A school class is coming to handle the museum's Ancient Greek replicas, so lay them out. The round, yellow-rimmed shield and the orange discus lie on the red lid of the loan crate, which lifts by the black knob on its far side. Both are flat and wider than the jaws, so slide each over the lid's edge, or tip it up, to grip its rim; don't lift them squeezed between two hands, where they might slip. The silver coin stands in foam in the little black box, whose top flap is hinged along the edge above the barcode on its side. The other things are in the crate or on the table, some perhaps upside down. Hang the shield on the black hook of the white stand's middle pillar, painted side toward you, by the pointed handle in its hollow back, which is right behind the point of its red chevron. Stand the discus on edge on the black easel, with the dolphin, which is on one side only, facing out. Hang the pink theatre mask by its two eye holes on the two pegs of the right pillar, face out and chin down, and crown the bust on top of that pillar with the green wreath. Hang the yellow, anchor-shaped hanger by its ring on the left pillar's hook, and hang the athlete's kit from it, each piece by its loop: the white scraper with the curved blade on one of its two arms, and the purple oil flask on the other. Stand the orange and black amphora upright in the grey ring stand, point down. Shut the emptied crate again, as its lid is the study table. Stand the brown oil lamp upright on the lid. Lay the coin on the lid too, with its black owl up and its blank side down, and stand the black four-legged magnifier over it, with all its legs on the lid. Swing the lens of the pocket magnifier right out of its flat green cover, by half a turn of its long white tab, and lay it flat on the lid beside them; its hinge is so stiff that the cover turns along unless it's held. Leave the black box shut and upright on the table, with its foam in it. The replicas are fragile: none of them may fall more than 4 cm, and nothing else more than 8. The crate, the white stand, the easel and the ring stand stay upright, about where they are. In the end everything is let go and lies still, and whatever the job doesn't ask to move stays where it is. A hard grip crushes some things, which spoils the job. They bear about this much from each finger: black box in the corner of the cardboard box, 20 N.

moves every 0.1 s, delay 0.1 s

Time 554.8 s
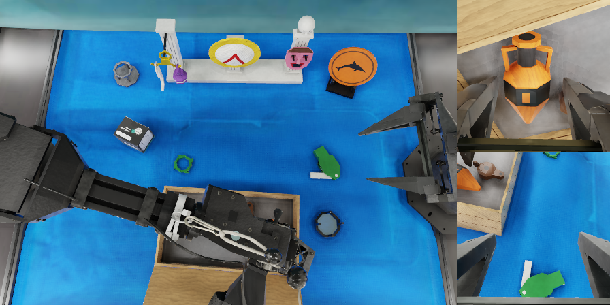C573 R553621285415553501492486599066 L514656253501600503408500540051

L502506499
L503506499
L503506499
L503506499
L503505499
L502506499
L501506500
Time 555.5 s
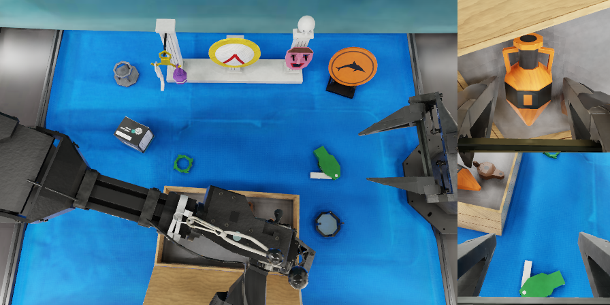C573 R553621285415553501492486599066 L514656253501600503408500540051

L501503500
L501502500
hold
hold
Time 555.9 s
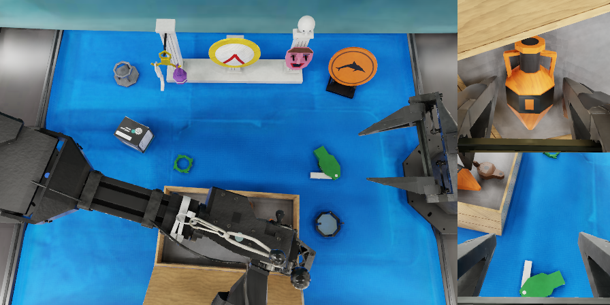C573 R553621285415553501492486599066 L515657253501600503408499540051

hold
L500500500500500500460
L500500500500500500460
L500500500500500500463
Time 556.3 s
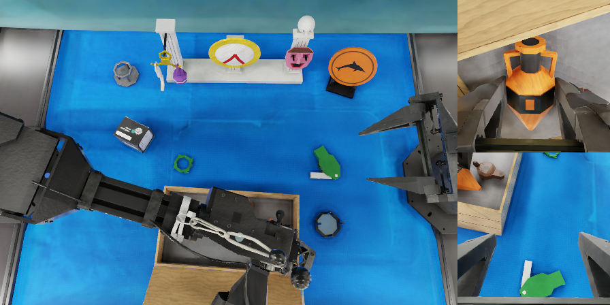C573 R553621285415553501492486599066 L515658253501600503408499540036

L500500500500500500466
L500500500500500500466
L500500500500500500466
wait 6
L501480500500500499490
L503461500500500498490
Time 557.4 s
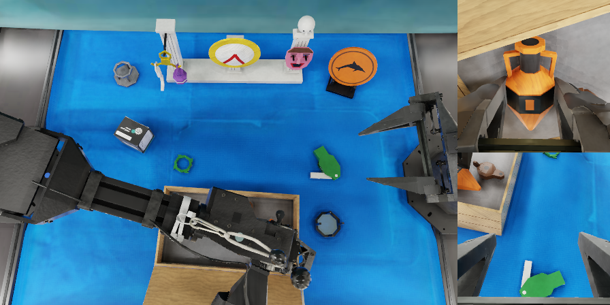C573 R553621285415553501492486599066 L515657253500600503408499540035

L500450504498499498490
L496444509497499499490
L482449523492498502490
L469458536488497506490
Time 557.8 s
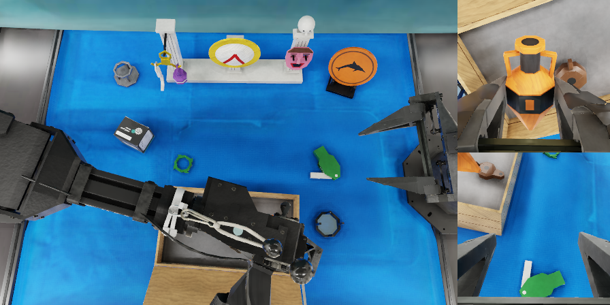C573 R553621285415553501492486599066 L513645254499600501408499540035

L462461544484496506490
L461463545482495504490
L460463543482493501490
L460464540481492500490
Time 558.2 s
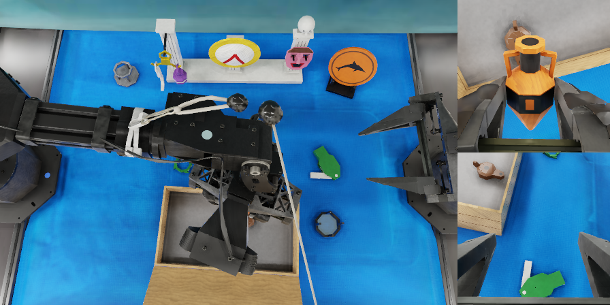C573 R553621285415553501492486599066 L502632269494598482407501536035

L460465539481491498490
L460468539481491497490
L459473541480488495490
L459478541479486495490
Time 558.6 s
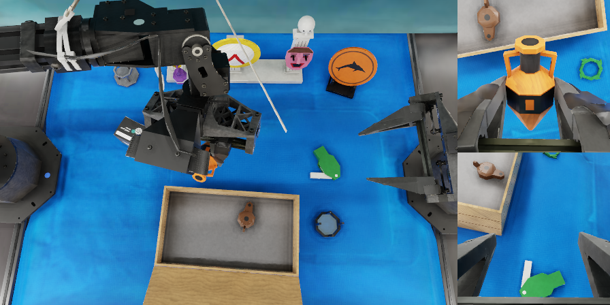C573 R553621285415553501492486599066 L489619285501592461404512524035

L459487543478483495490
L458493543478481495490
L459503543476478495490
L460510542475476494490
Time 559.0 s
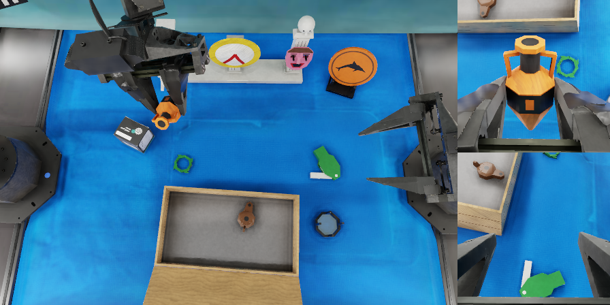C573 R553621285415553501492486599066 L475614302519579442403523500035

L462520542473473495490
L464526540471472496490
L466530538470471496490
L468533536470471495490
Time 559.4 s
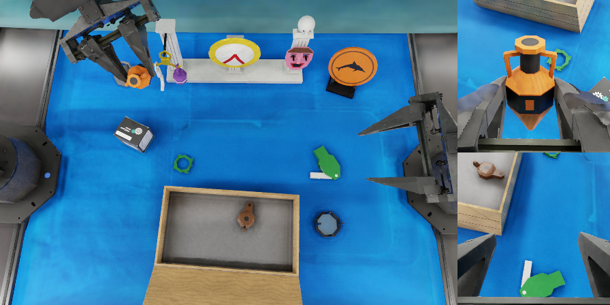C573 R553621285415553501492486599066 L462620319546558432411525462035

L469532535471470493490
L470531534471470492490
L471531535473469490490
L471531535474468489490
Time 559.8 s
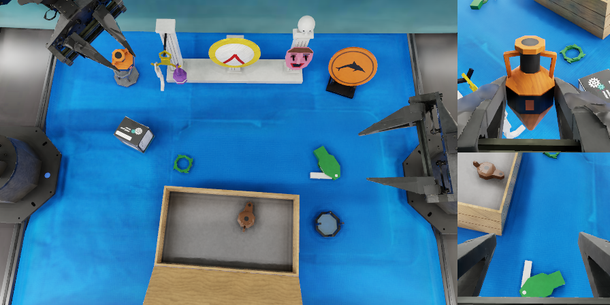C573 R553621285415553501492486599066 L451630334574532440434516427035

L472532534477469489490
L473533532479470489490
L482533520485480492490
L491532510491489496490
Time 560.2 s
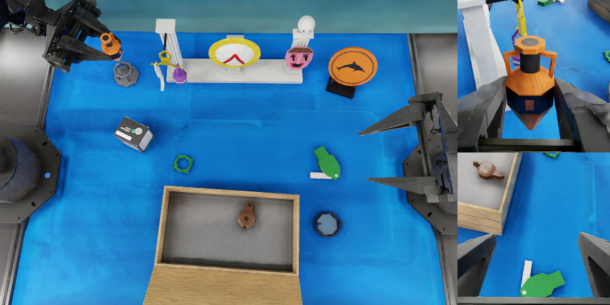C573 R553621285415553501492486599066 L441641348594510467467504406035

L499520499495497498490
L502509495497500499490
L502503494
L501502495
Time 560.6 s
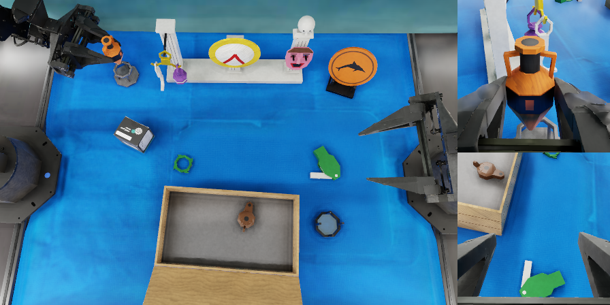C573 R553621285415553501492486599066 L440647350596507473472501404035

L501502495
L501502495
L501502495
L501501495
L501500495
L501500496
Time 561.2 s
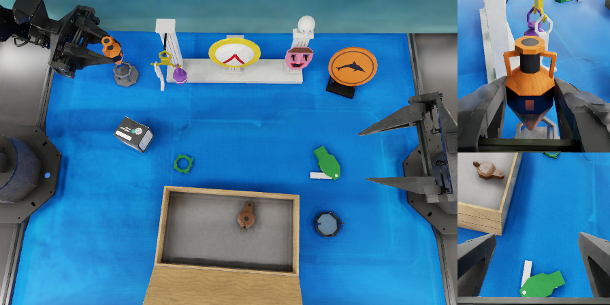C573 R553621285415553501492486599066 L440647350596507473472501404035

L501500497
L501500498
hold
hold
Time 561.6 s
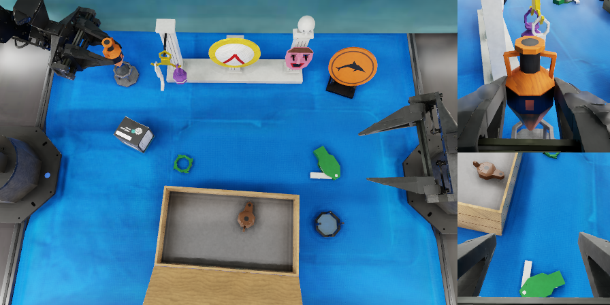C573 R553621285415553501492486599066 L440647349596506472472500404035

hold
L500507501
L500514502
L500517502
L501516504
L501514504
